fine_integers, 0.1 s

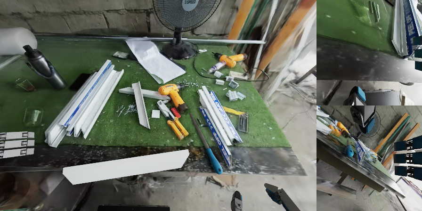R 291 -470 105, 93 6 -37, -8 100 -2, 69, tips -100 -55 142, -119 -140 144, -90 -154 141, -65 -174 139. L 394 481 42, 30 0 -95, 65 -73 21, 144, tips -104 35 147, -157 205 127, -127 221 126, -95 235 127. Camera 290 -193 582, 59 3 -81, 2 -100 -2
29143,-46986,10489,-872,19434,319,6902,-10015,-5467,14222,-11911,-14014,14449,-8986,-15363,14096,-6490,-17357,13874,39393,48086,4161,27855,11079,4316,14449,-10448,3547,14712,-15713,20490,12695,-12674,22137,12627,-9464,23465,12680

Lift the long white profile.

31421,-42682,11477,-3668,19735,256,7499,-10015,-5467,14222,-12083,-14258,14474,-9151,-15616,14134,-6632,-17593,13905,39392,48086,4161,27855,11079,4316,14449,-10448,3547,14712,-15713,20491,12694,-12673,22136,12627,-9464,23465,12680
